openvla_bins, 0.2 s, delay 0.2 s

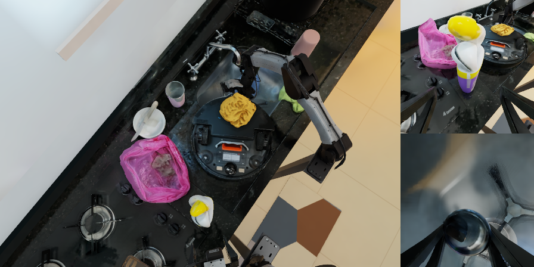R 176 -152 1140, -28 75 60, -36 -66 66, 58. L 25 326 710, -19 -67 71, 97 -23 5, 93. Camera 1135, 0 -27 -96

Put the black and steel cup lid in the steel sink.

123 133 134 128 129 125 116 128 128 128 128 128 128 244
